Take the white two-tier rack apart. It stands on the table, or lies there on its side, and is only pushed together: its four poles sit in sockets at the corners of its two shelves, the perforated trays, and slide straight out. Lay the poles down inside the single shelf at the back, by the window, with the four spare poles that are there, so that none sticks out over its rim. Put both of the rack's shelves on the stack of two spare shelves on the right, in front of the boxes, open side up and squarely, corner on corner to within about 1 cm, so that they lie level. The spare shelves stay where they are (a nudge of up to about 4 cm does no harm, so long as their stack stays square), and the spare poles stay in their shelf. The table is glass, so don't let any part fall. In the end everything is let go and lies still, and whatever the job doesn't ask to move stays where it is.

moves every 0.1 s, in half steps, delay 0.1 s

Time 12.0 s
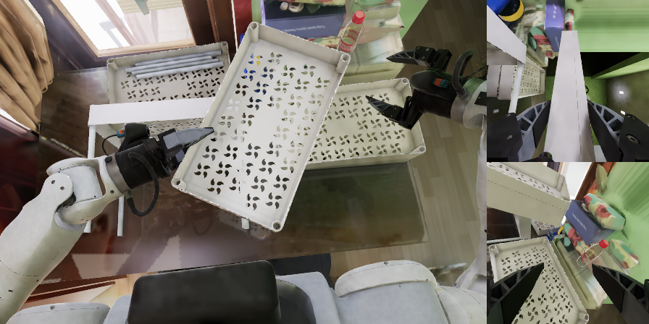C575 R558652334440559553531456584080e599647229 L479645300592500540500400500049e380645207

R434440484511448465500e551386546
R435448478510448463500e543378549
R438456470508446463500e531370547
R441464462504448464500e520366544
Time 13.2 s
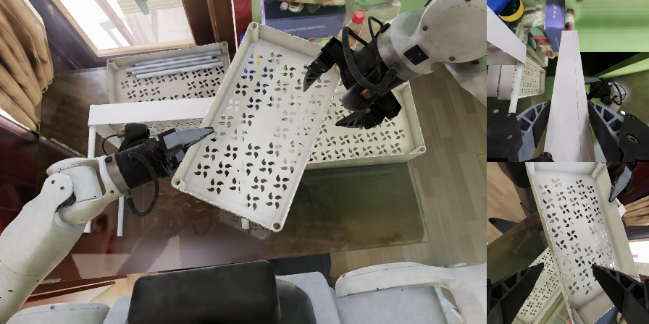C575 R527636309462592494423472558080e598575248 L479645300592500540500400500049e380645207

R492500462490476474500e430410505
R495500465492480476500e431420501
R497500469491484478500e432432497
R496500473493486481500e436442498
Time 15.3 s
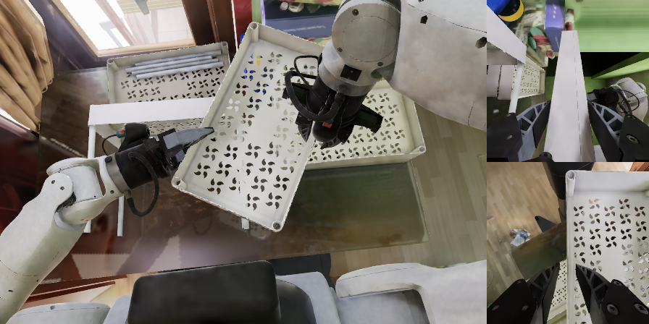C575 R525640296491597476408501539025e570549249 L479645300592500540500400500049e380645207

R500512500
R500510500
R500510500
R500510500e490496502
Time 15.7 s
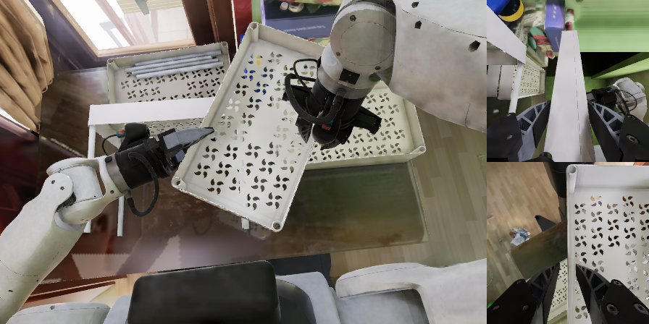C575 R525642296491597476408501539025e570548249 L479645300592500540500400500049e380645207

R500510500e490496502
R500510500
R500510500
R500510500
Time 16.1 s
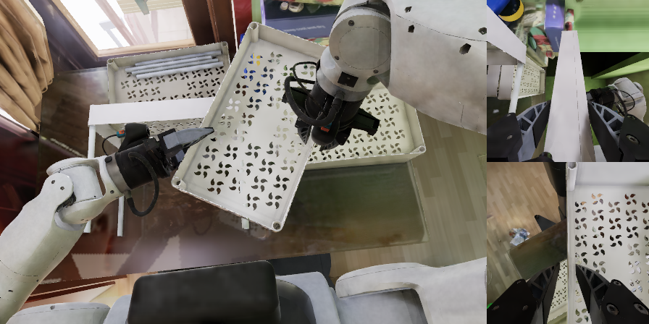C575 R525644296491597476408501539025e569548250 L479645300592500540500400500049e380645207

R500510500
R500510500
R500510500
R500508500
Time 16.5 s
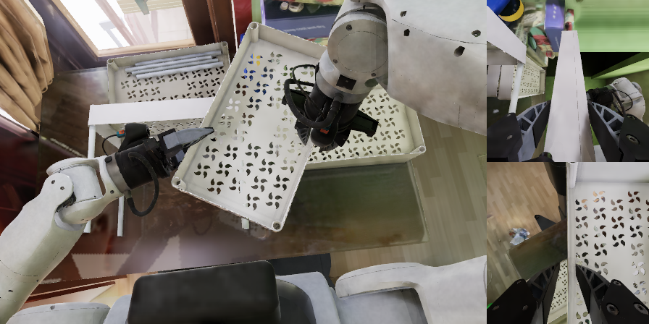C575 R525646296491597476408501539025e569548251 L479645300592500540500400500049e380645207

R500504500500500500475
R498502500500500500475
R498502500500500500489
hold
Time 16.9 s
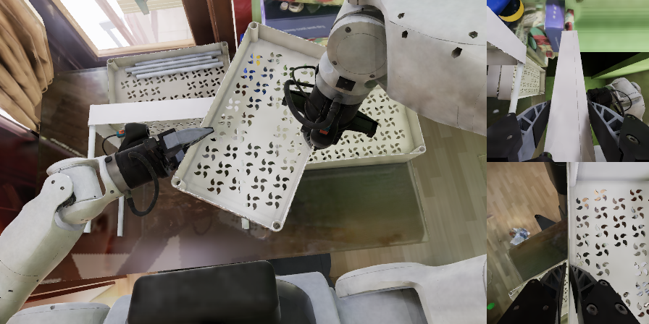C575 R525646296491597476408501539005e569548251 L479645300591500540500400500049e380645207

hold
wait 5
L500500500500500500531
L500500500500500500531
L500500500500500500526
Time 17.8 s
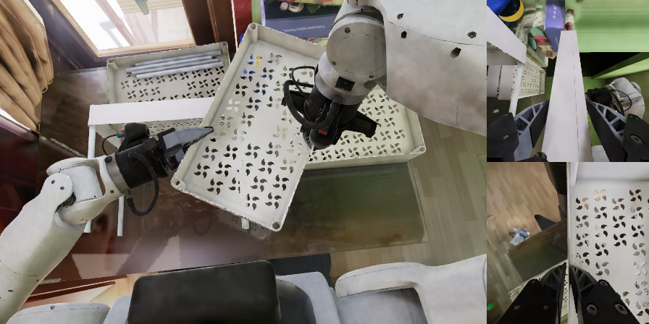C575 R525646296491597476408501539004e569549251 L480645300592499540499400499072e380645207

L500504502500500502507
L500504502
L498504500
L500504500
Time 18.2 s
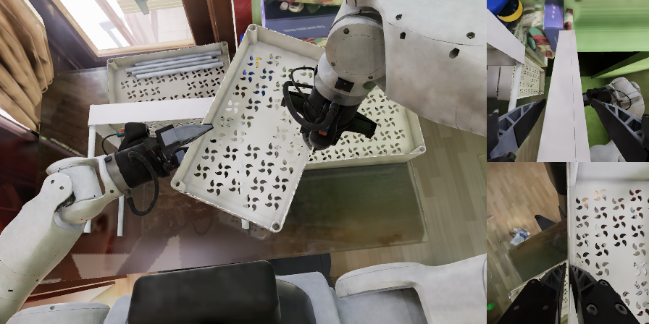C575 R525646296491597476408501539004e569549251 L480645300592500540500400499078e380645207

L490502496
L481502493
L479502493
L487502494
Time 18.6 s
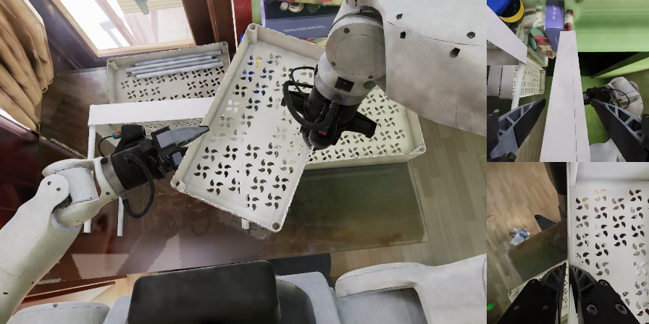C575 R525646296491597476408501539004e569549251 L477645299592500540500400499078e379643205

L487502494
L487500494
L487502494
L487500494
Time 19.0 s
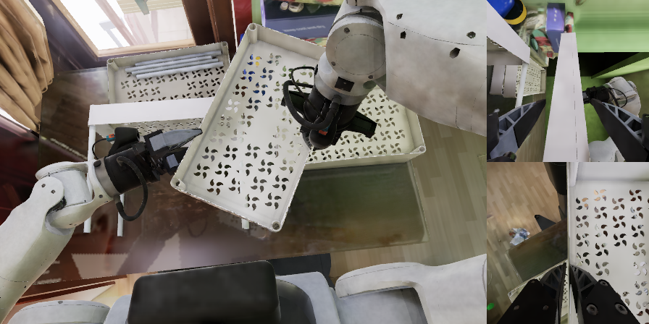C575 R525646296491597476408501539004e569549251 L474645297592500540500400500078e377640203

L486502496
L488502496
L492502497
L492500497
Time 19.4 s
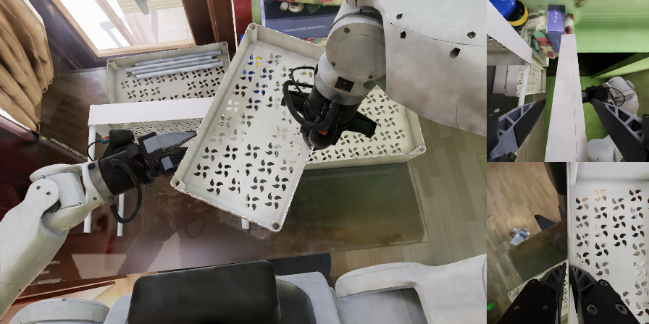C575 R525646296491597476408501539004e569549251 L472645297592500540500400500078e377638202

L492500497
L492500497
L490502496
L490502496
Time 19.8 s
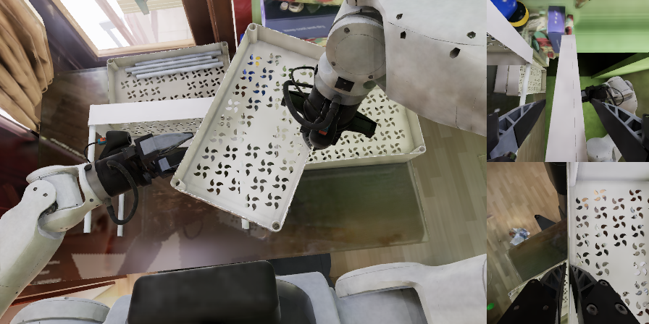C575 R525646296491597476408501539004e569549251 L471645296592500540500400500078e377637201

L490502496
L492500497
L492500497
L492500497
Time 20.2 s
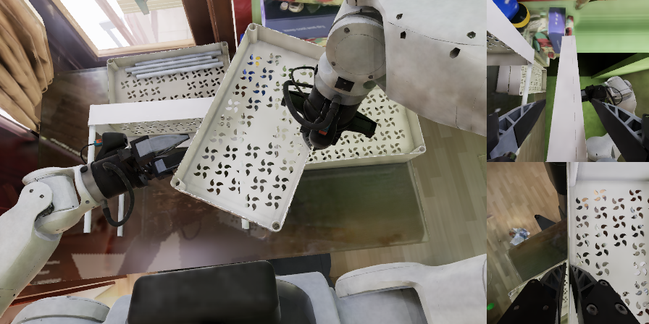C575 R525646296491597476408501539004e569549251 L469645295592500540500400500078e377636199

L492500497
L494500499e494486499
Le494488501
hold
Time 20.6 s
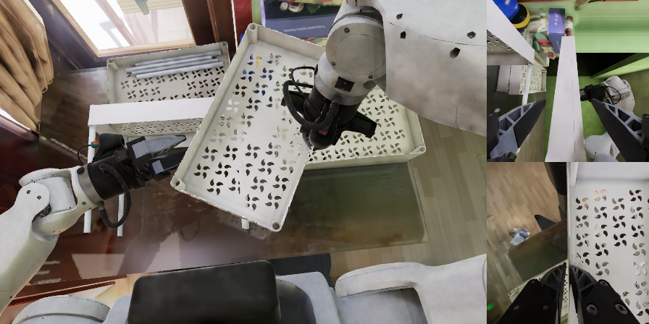C575 R525646296491597476408501539004e569548251 L468645295592500540500400500078e376635199

hold
hold
R516502500500508498496e503500492
R555510500504532490496e511496471
R596520493507558481496e520494447
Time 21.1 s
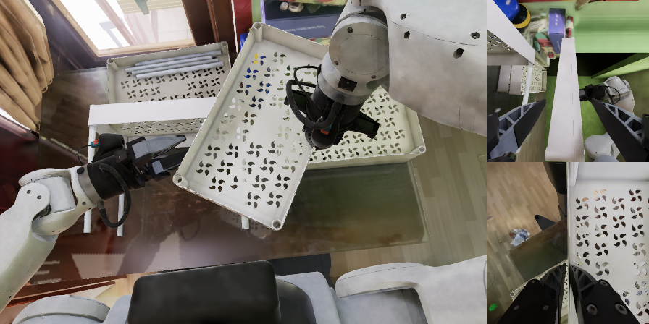C575 R533648296493598479416506555004e571548246 L468645295592500540500400500078e376634199

R618522480510572477496e526496427
R616522468509572481496e528500421
R595518464506560487496e525504431
R557512472505538493496e515504454
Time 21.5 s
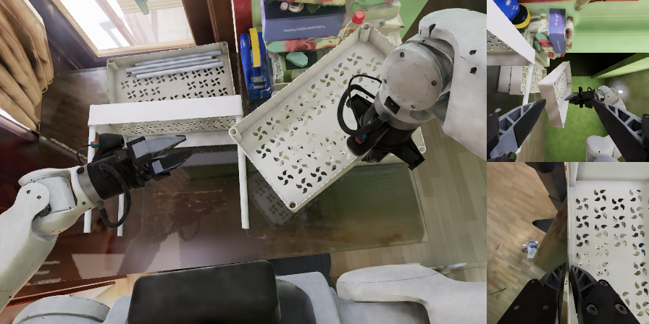C575 R554652290498599485450512586004e574548237 L468645295592500540500400500078e376634199

R520504489503514496496e507502479
hold
hold
hold
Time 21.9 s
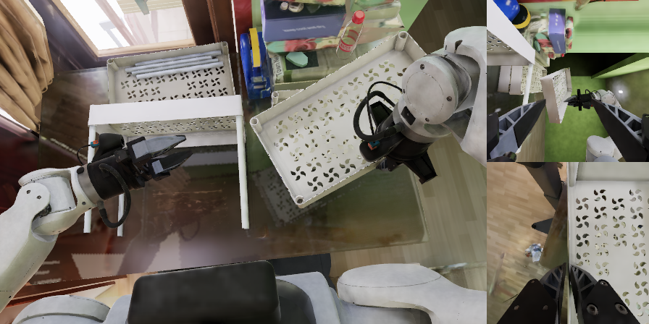C575 R556653289498599486455512589004e576549234 L468645295592500540500400500078e376634199

hold
R496518514501504506496e514508514
R485562542505518519496e540532553
R484616566506536529496e567564587
R497656560504548529496e580592599
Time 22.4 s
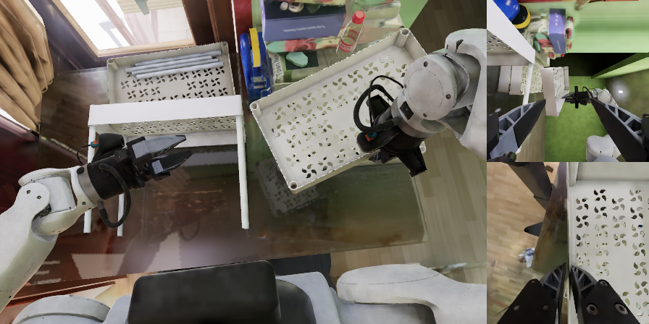C575 R555668301483598495471500596004e584557242 L468645295592500540500400500078e376634199

R513662534499548522496e574600582
R515620504494532513496e551578550
R507556493495514505496e523538520
R501516496
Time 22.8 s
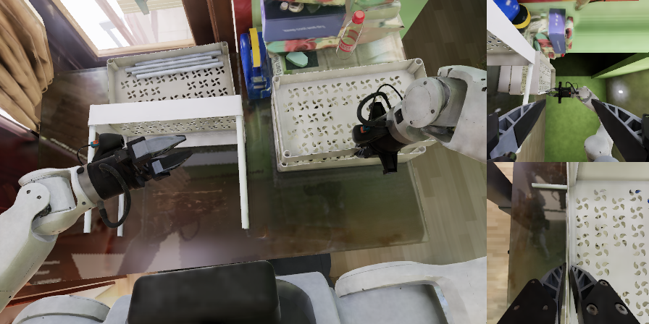C575 R557687304475597498490500599004e592568252 L468645295592500540500400500078e376634199

hold
hold
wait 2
R498512500
R498524498
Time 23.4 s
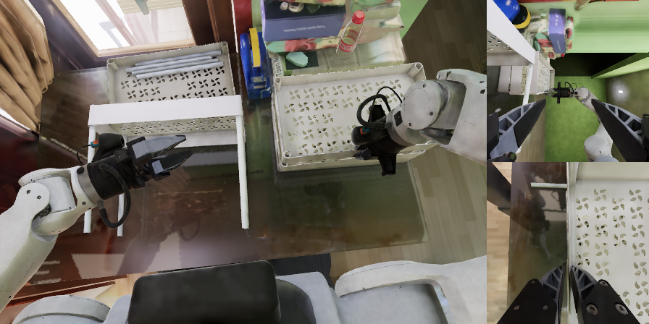C575 R557688304475597498490499599004e593569253 L468645295592500540500400500078e376634199

R499522496
R499514496
R500512500
R500508500500500502520
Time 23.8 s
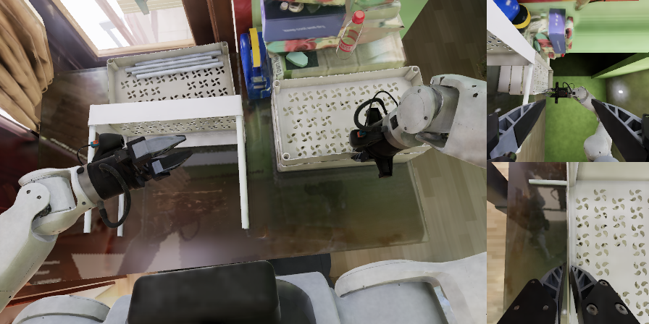C575 R557691304475597498490499599004e594571255 L468645295592500540500400500078e376634199

R500504498500500502520
R501502496500500500514
hold
hold
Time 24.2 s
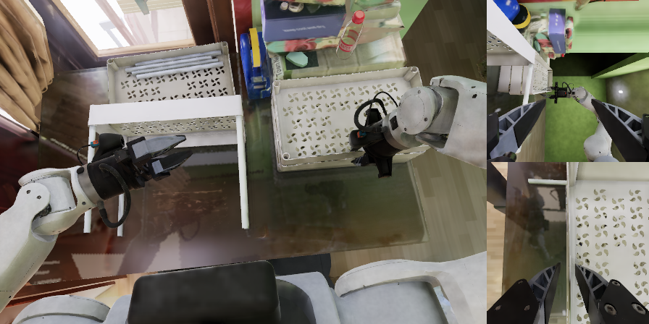C575 R557692304474597498490499599023e594571254 L468645295592500540500400500078e376634199

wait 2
R500488498
R500476500
R500468502
R500470502
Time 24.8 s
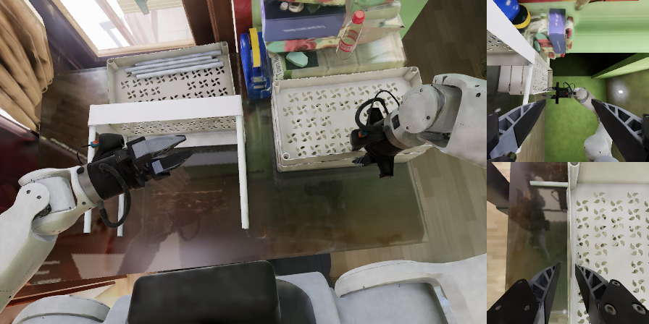C575 R557688303475597498490499600023e593570253 L468645295592500540500400500078e376634199

R500470502500500500525
R500468502500500500525
R500468502500500500513
R500478502
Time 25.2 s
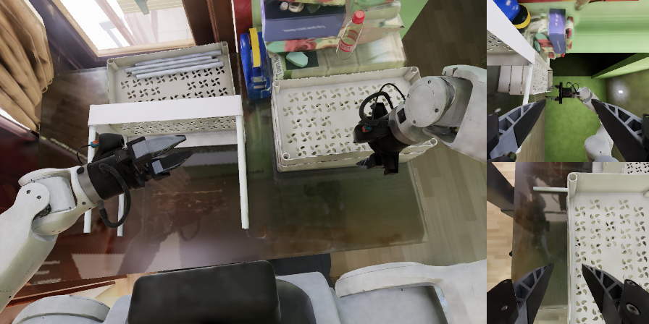C575 R557682304475597498490500600047e592566250 L468645295592500540500400500078e376634199

R500478502
R500474500
R500470500
R500470500
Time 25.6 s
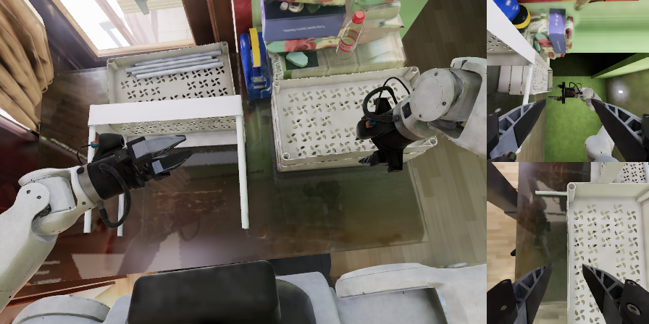C575 R557677304475597498490500600047e591564247 L468645295592500540500400500078e376634199

R500468502
R500468502
R500468502
R500470502
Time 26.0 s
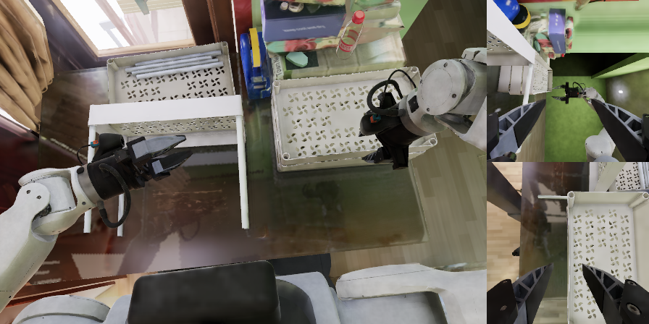C575 R557671303475597497490500600047e590562244 L468645295592500540500400500078e376634199

R502484502
R502494502
hold
hold
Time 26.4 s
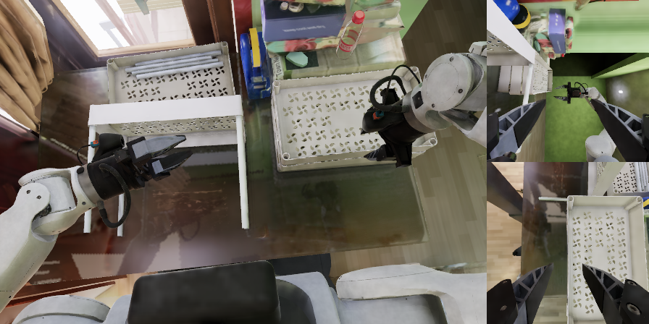C575 R557669304475597498490500600047e589561243 L468645295592500540500400500078e376635199

L502504498e500502500
L510514500497502506500e501510506
L523528497492506511500e503520517
L533534495492512513500e504528529
L542542492493516517500e506532539
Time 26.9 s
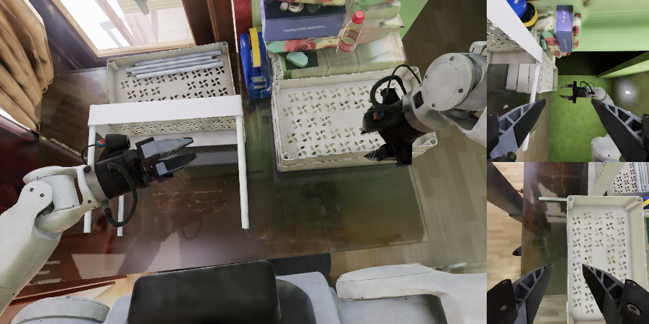C575 R557669304475597498490500600047e589561243 L472651294593509536508400504078e377637202

L546548491494518523500e507532548
L549550485496520526500e506528554
L546550481498524528500e505524559
L538550480497524530500e507518562
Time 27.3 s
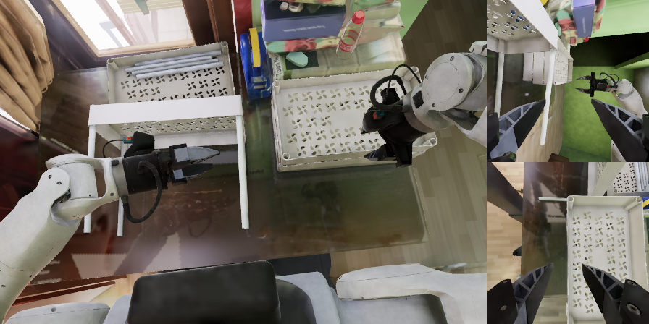C575 R557669304475597498490500600047e589561243 L481664291593530522529405506078e378643212

L531544483499522530500e505512559
L523538483502520527500e504506553
L514526486503516521500e504502541
L507516493502510512500e502500525
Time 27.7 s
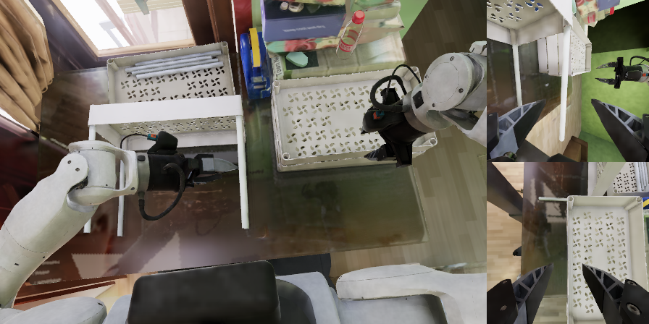C575 R557669304475597498490500600047e589561243 L485673288587549509549413500078e379645222

L505504497501504504500e500500512
hold
hold
hold
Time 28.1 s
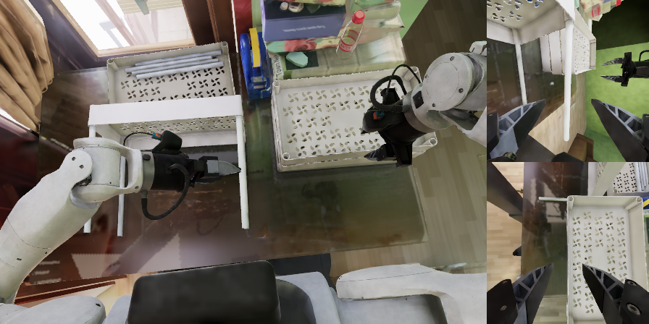C575 R557669304475597498490500600047e589561243 L485673287586550509550414499078e379645224

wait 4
L512506500500500500460
L522512501500500500460
L526512500498502498467
L524512502498500500486
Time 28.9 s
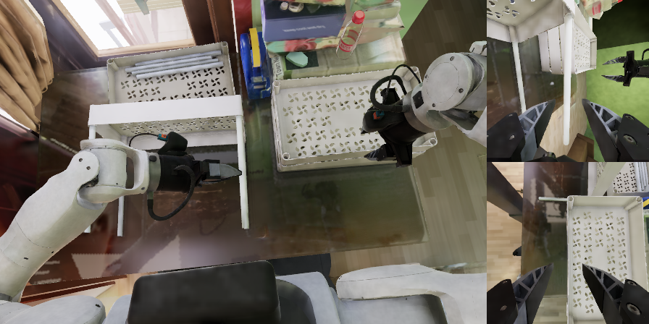C575 R557669304475597498490500600047e589561243 L489675288586550508550414499037e381648225

L524514504500500500495
L522512501
L516508500e504504511
L512506502e500500510
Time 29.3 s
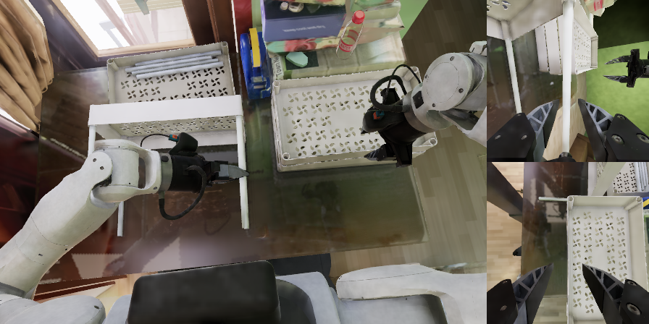C575 R557669304475597498490500600047e589561243 L493677288586550508550414499032e383651227

L508506501
L506502501500500500477
L502500500498500500477
L500500500498500500488
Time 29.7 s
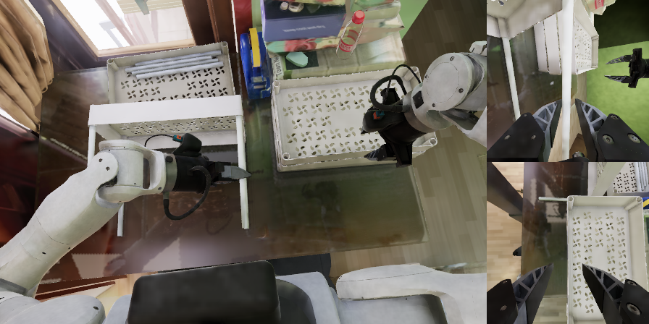C575 R557669304475597498490500600047e589561243 L494678288586550508551414499012e384651228

hold
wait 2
L501500494
L502500486
L502500484
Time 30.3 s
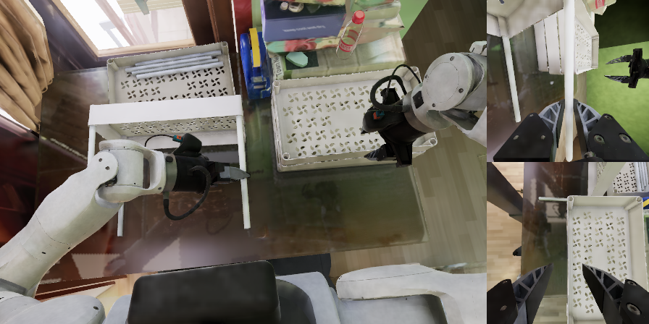C575 R557669304475597498490500600047e589561243 L494678286586550508551414500012e383651227

L502500486
L500500488
L500500488
L500498490
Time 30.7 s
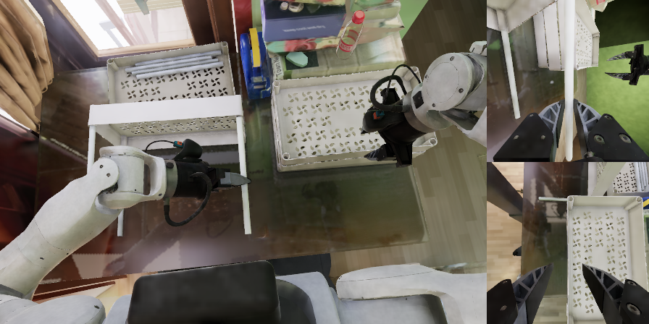C575 R557669304475597498490500600047e589561243 L494679284586550508551414500012e383650226

L501498494
L501498494
L501498492
L499498492
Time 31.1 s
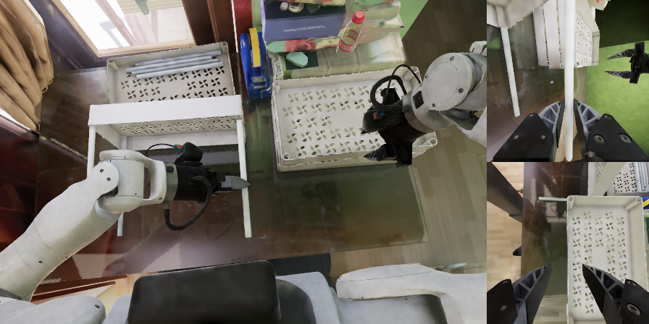C575 R557669304475597498490500600047e589561243 L494679282586550508551414500012e382650225

L499498492
L499498492
L501498492
L501498492
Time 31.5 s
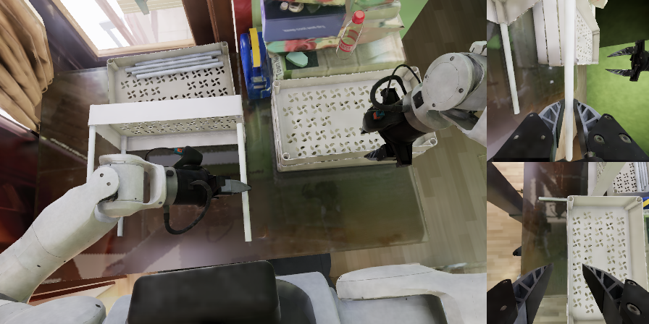C575 R557669304475597498490500600047e589561243 L494679280586550508551414500012e382649224

L501498496
L499500496502500498488
L499498494502500498488
L499498492500500500489
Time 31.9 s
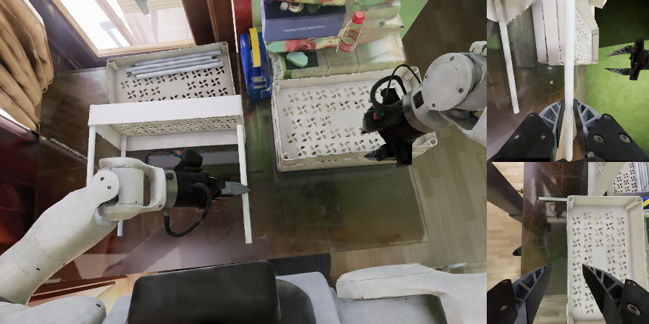C575 R557669304475597498490500600047e589561243 L494679279586550508550413499011e381649223

hold
hold
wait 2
L500456512513508496490e498494514
L500362524542530490490e493480543
